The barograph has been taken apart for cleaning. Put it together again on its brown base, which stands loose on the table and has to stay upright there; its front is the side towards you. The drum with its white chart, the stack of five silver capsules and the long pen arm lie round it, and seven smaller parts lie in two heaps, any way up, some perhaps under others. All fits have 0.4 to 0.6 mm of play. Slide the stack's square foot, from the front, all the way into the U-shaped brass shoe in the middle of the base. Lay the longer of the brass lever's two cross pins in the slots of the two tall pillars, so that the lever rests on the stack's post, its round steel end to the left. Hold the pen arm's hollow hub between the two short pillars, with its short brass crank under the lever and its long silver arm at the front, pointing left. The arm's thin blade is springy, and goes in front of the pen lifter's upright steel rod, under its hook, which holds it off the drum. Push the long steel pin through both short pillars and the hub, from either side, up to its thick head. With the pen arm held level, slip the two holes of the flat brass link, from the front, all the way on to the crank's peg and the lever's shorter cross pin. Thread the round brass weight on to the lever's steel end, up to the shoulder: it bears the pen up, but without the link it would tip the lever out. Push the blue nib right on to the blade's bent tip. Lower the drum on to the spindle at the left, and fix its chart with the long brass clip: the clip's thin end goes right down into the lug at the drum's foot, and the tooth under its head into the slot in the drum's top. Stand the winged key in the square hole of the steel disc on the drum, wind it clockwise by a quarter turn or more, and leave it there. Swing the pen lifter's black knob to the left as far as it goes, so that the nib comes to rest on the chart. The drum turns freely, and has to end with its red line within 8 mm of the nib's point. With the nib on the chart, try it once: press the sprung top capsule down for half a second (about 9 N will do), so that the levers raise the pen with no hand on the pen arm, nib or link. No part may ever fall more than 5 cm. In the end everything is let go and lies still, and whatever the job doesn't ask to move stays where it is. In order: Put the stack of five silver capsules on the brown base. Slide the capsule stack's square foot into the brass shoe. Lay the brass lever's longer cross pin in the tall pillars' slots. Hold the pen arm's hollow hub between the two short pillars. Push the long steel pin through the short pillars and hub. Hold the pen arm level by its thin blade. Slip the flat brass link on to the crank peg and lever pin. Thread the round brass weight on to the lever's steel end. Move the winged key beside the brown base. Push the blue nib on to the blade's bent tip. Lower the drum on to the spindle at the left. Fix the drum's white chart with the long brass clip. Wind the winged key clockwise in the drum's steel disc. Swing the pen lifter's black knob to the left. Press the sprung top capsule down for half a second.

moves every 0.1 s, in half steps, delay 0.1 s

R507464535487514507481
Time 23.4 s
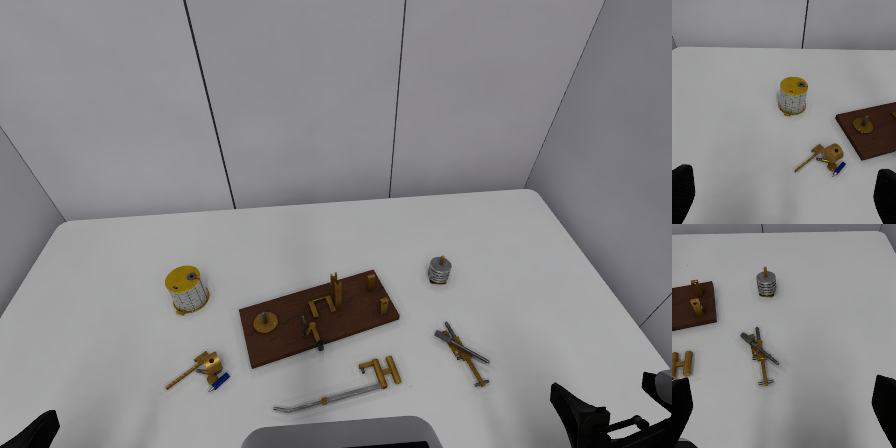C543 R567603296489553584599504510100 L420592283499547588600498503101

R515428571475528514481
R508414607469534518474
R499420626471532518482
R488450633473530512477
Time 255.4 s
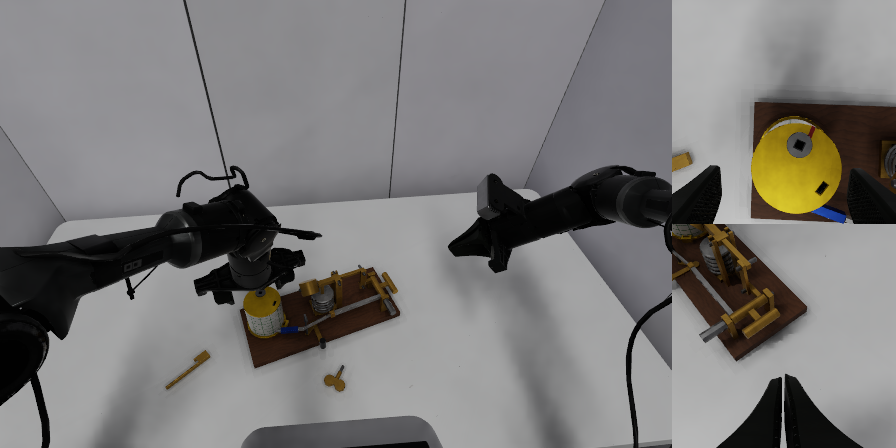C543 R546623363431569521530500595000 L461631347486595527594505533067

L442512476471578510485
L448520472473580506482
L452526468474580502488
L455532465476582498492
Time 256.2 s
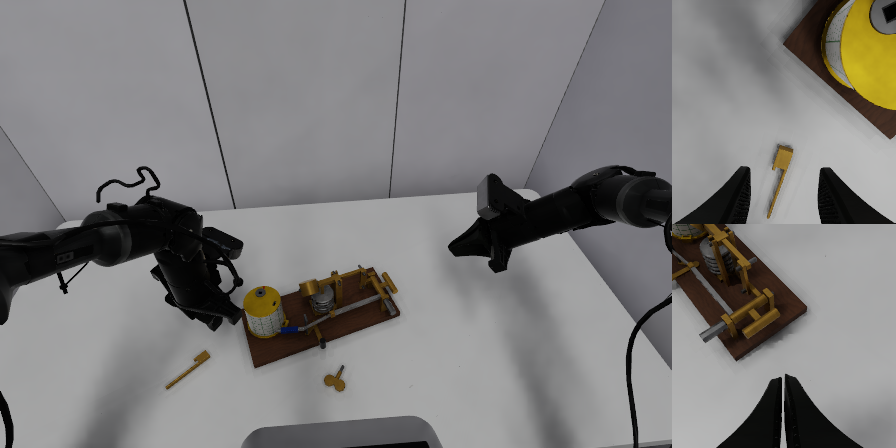C543 R546623363431569521530500595000 L442639337496600504584506445037

L487558483492536495500
L499540490496516498500
L503524492498506498500
L502512494
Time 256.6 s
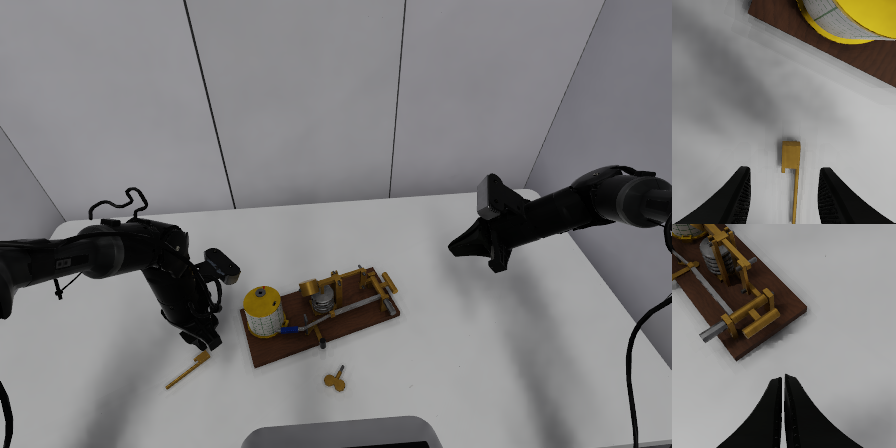C543 R546623363431569521530500595000 L439647335499600501570501429037

L502510494
L503510492
L505508492
L502508494
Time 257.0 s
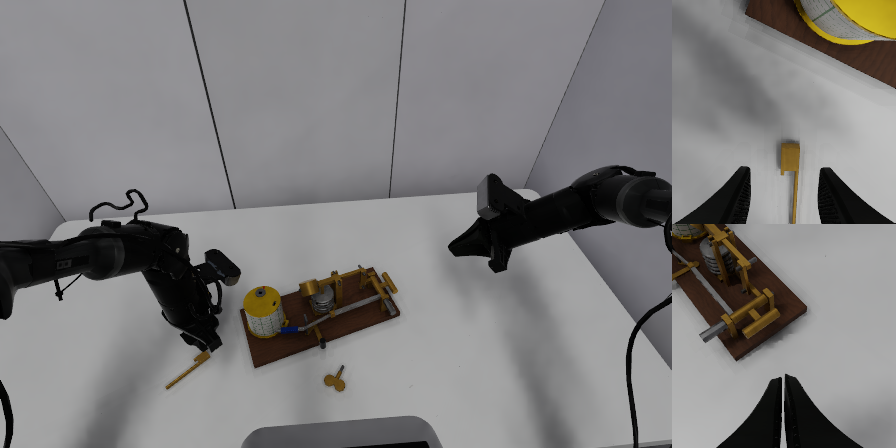C543 R546623363431569521530500595000 L439647335500600501570501429037

L502504496
L500502498
hold
hold
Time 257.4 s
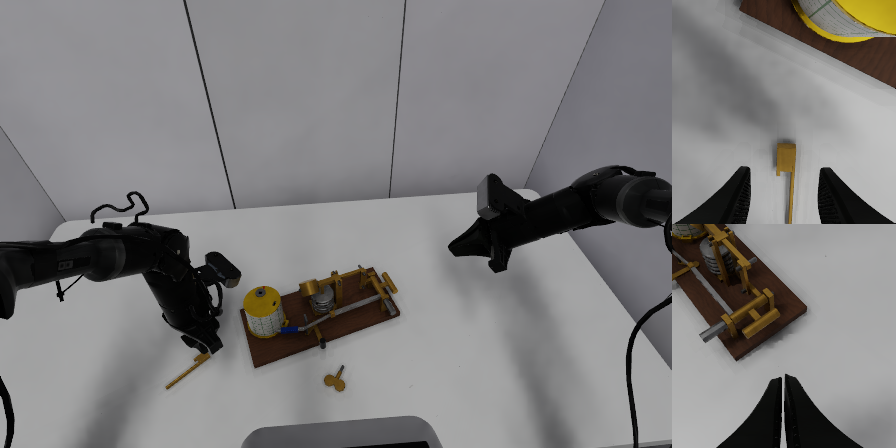C543 R546623363431569521530500595000 L440648334500600500570500429037

hold
L502520500
L502536500500502502500
L502540500500504504500
L504536500
L504528502
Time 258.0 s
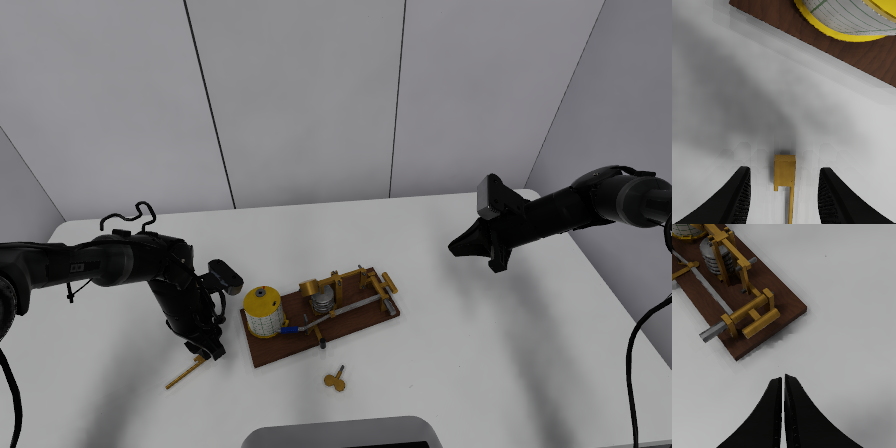C543 R546623363431569521530500595000 L440653334500600499570499429037

L504524502
L502518500
L500516500
L496514502502502502500
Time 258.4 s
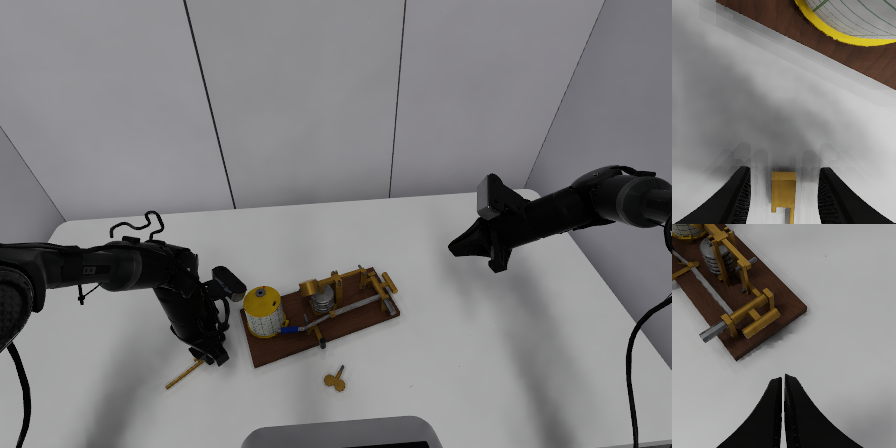C543 R546623363431569521530500595000 L440657334500600499570500429037

L496514502
L494512504502500502500
L496508502
L498506502500500500500
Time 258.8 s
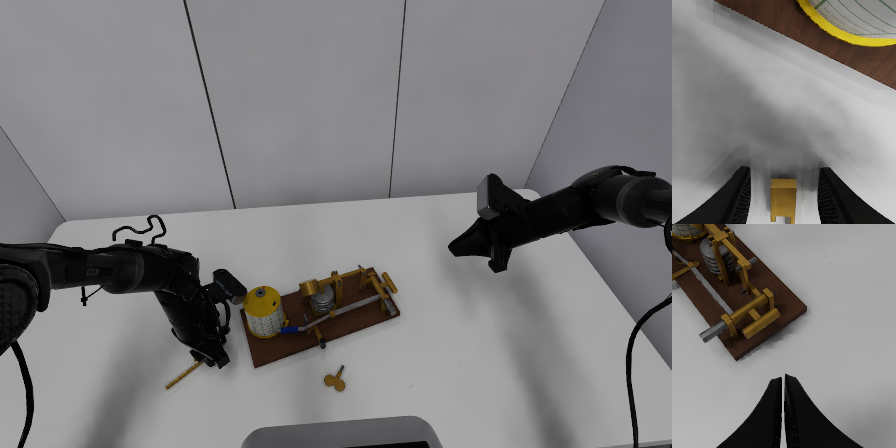C543 R546623363431569521530500595000 L440658334500600500570500429036

L498508502
L498508500
L498506500500502500463
L498506500500502500464
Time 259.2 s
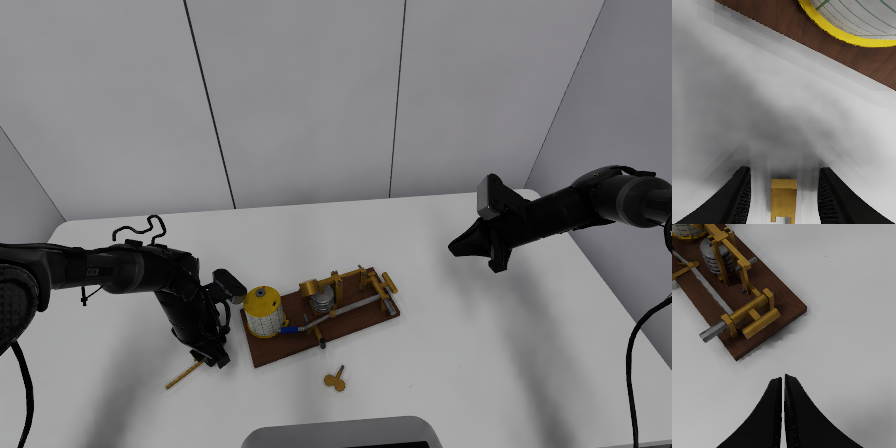C543 R546623363431569521530500595000 L440658334500600500570500429029

L498508498498502502479
L500508496498502502488
L500506496498500502488
L500506496498502502488
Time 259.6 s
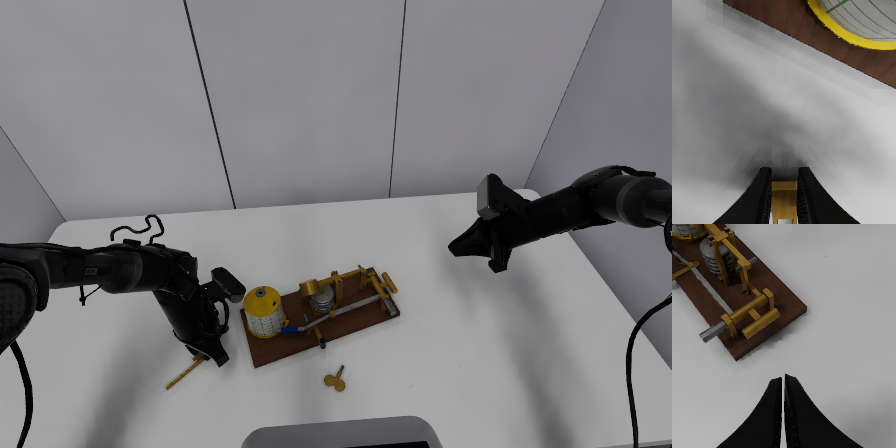C543 R546623363431569521530500595000 L439658335500600501570500429013

L500506496
L500506496
L500506496
L500506496
L500506496
L500506496
L500506496
L500506496
L511472493498508500490
L519436487498512498490
L530442476502540500490
L538454473506562502490
L543474467508578503490
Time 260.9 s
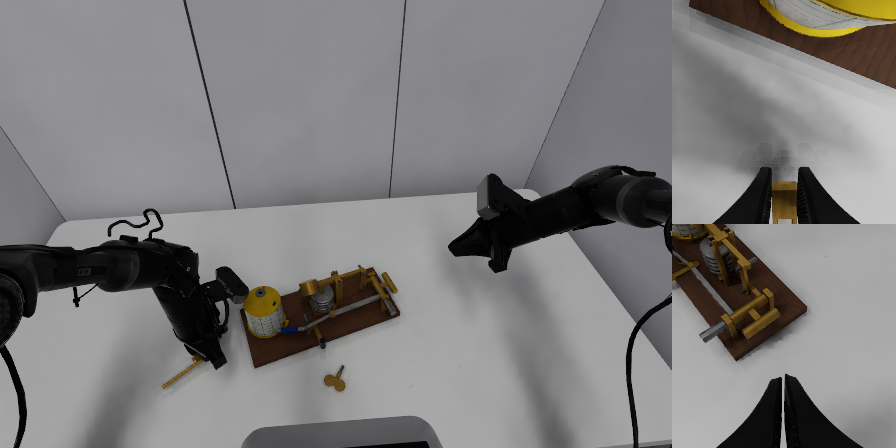C543 R546623363431569521530500595000 L442654331500600499561499421013

L539484461506582504490
L537486463506584502490
L537484465506584502490
L535484462506584502490
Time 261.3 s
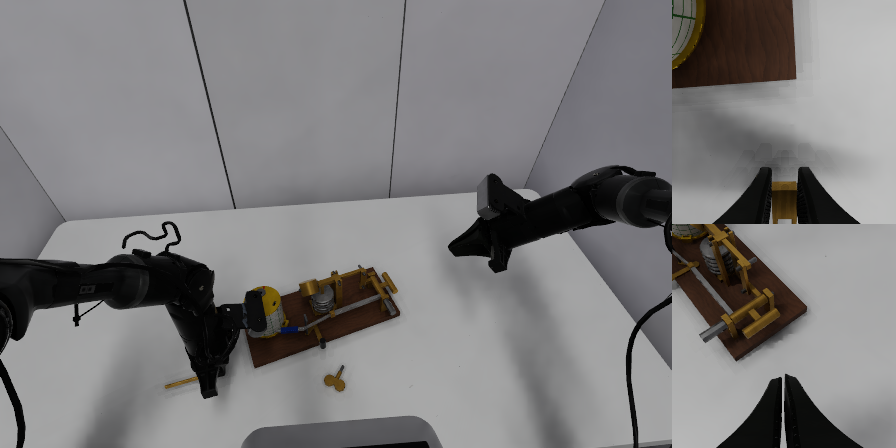C543 R546623363431569521530500595000 L448654323499600498521498402013

L533486462506582502490
L531486462506582500490
L529486460506582500490
L525486462506582500490
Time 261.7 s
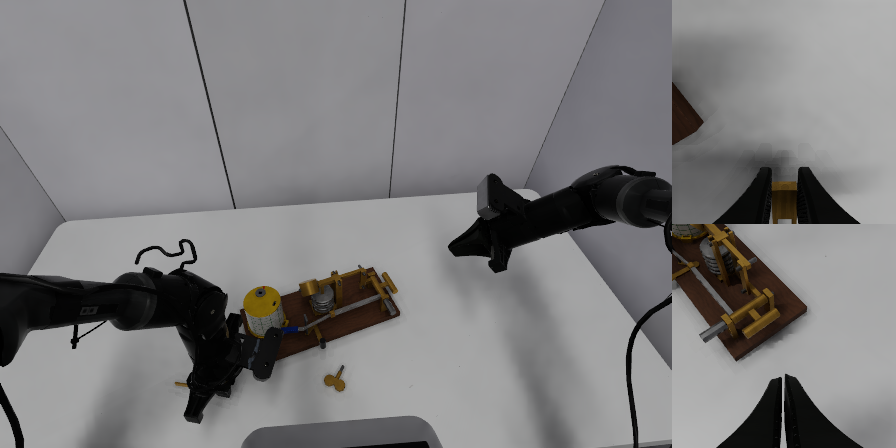C543 R546623363431569521530500595000 L453654315498600498476497403013

L523488462506580500490
L518506469504566500490
L514524477502552502490
L507526492504528500490
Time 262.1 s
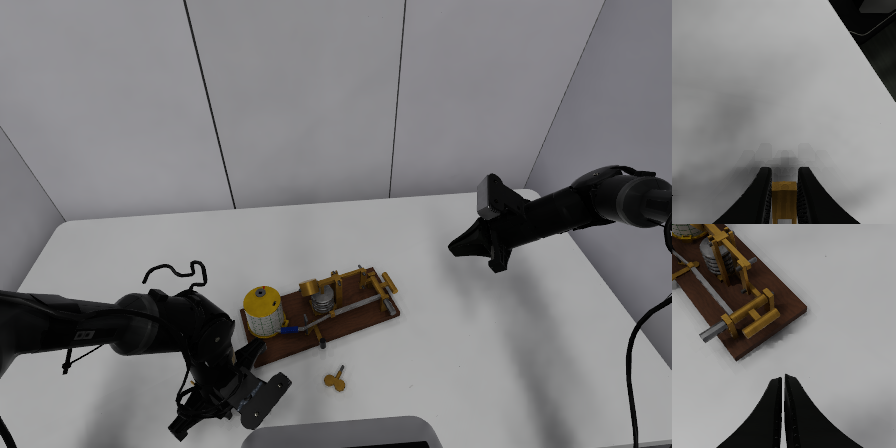C543 R546623363431569521530500595000 L456655308497600498439497421013

L500524502504510500490
L498512506
L499502508
L500502506
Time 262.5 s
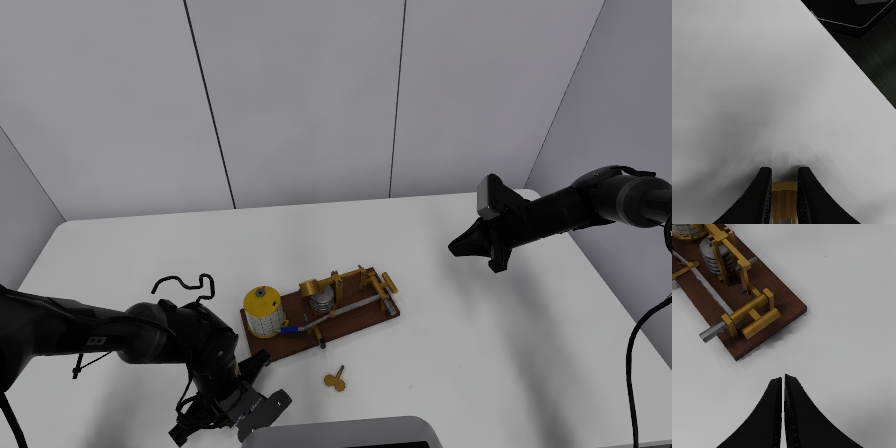C543 R546623363431569521530500595000 L456658307497600498433497426013

L499502508
L499502508
L500502506
L499502508
L499502508
L500502506504502500514
L499502508504502500514
L500504506504502500510
L500500500500500500500
hold
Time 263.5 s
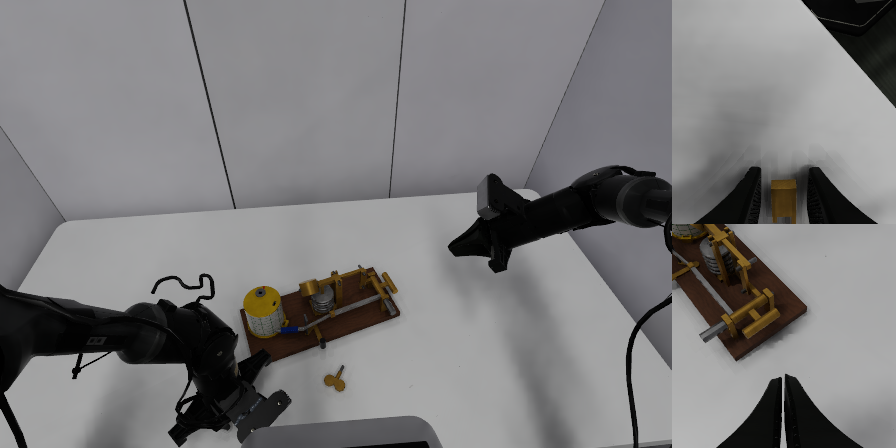C543 R546623363431569521530500595000 L456658307497600499433497426025

L500498500
L498496500
L498496500
L500496500
L502474500
L506450500502500498500
L502432496503500508500
L499422492505500516500
L491452481513498541509
L482484477523496562509
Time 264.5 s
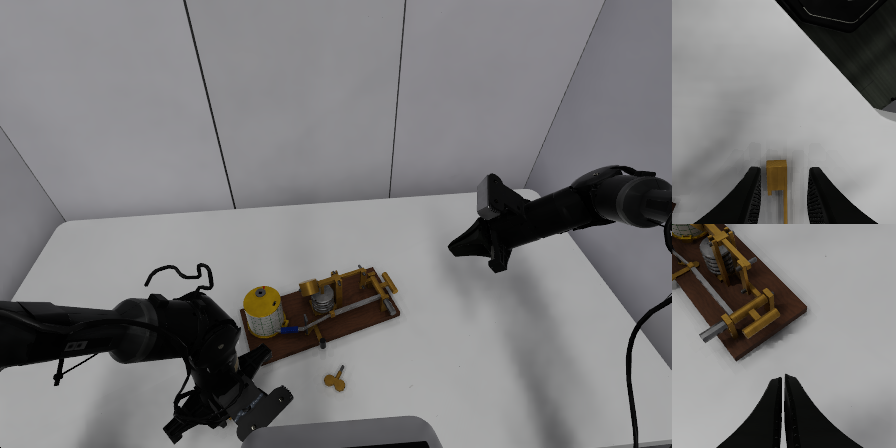C543 R546623363431569521530500595000 L456651305490600499433493426027

L489492491541496563506
L495488510558498558500
L514474525567500541500
L530466532572504527500
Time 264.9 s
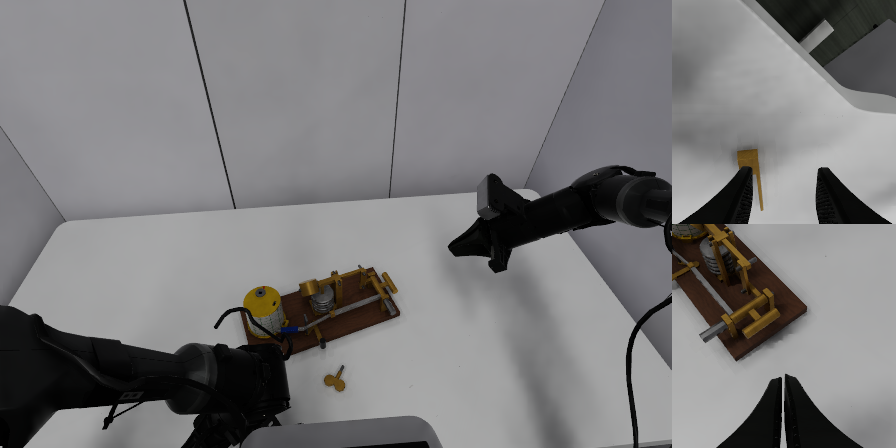C543 R546623363431569521530500595000 L454651302461591514436484425034

L526468526551504514500
L517476519530502504500
L507482515512500501500
L503484510508500501500
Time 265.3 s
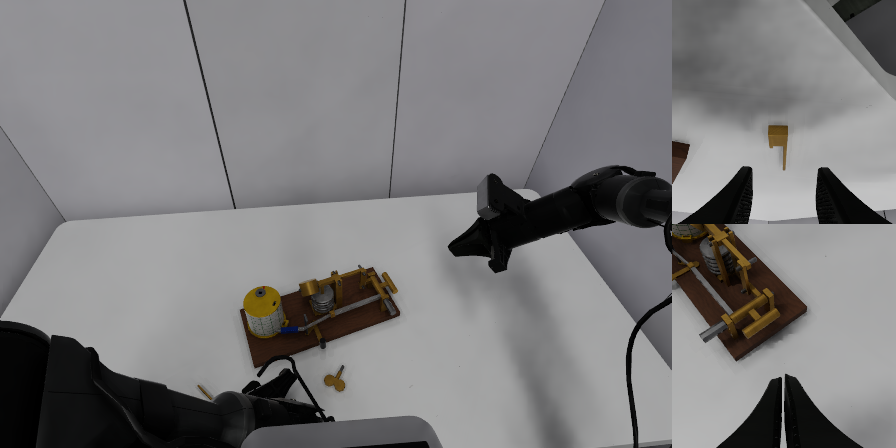C543 R546623363431569521530500595000 L457648305451578539436498424034

L503486508506500500500
L503486508506500500500
L504488506
L504492504
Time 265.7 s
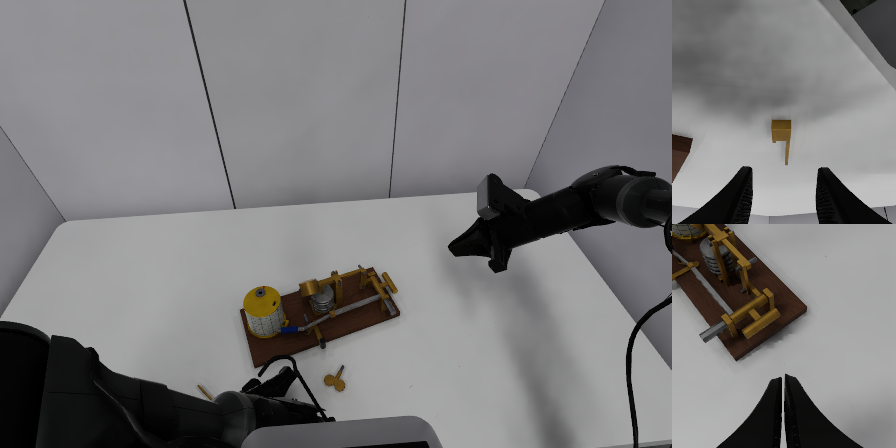C543 R546623363431569521530500595000 L457647306450577541436499424034

L504494502
L502496502
hold
hold
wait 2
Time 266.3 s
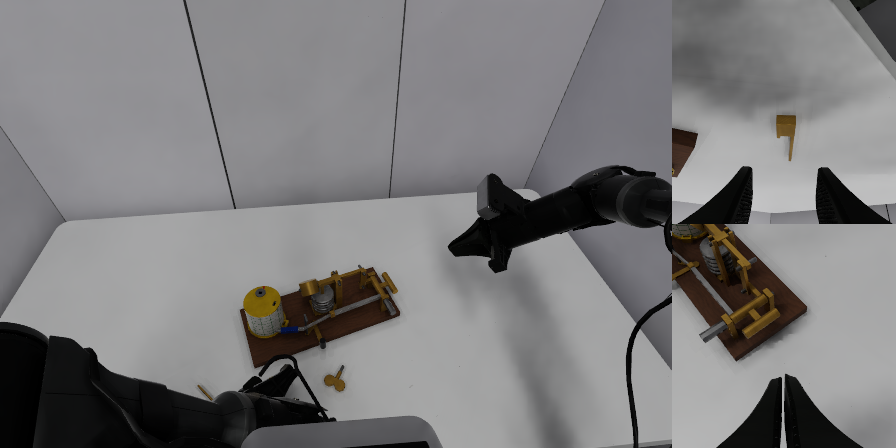C543 R546623363431569521530500595000 L458647306450576542435500424034

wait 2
L494520504
L487534507498498498500
L481546509
L482542505
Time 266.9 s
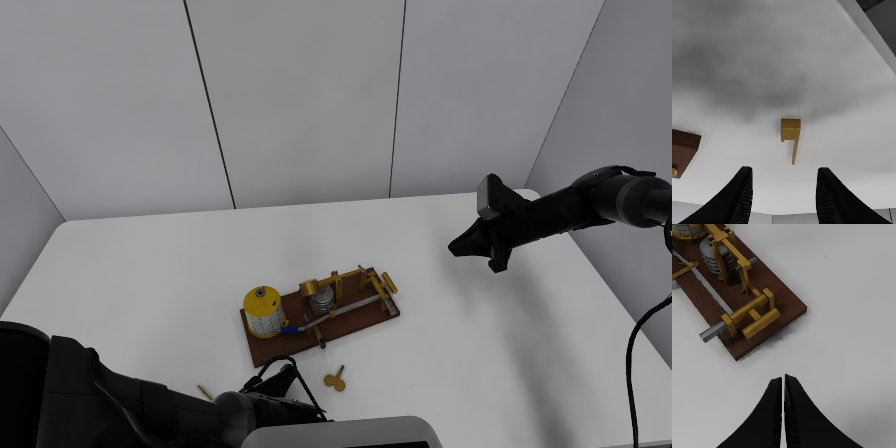C543 R546623363431569521530500595000 L458648307452577542435502424034

L484538503
L486534503
L486532503
L486530501496498502500
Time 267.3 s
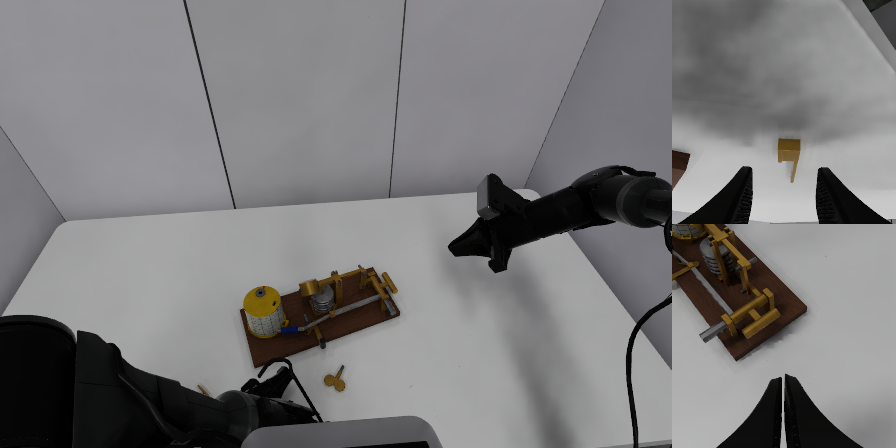C543 R546623363431569521530500595000 L456653308452577542436502424034

L488528501
L490528501
L490528499
L492520499500500502500
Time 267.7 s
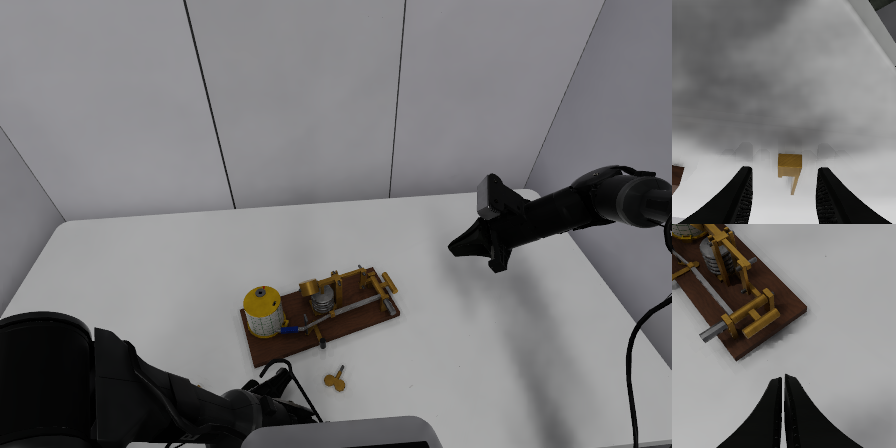C543 R546623363431569521530500595000 L455655309452577542436501423034

L494512500
L492508497
L492510495
L492510495498498504465
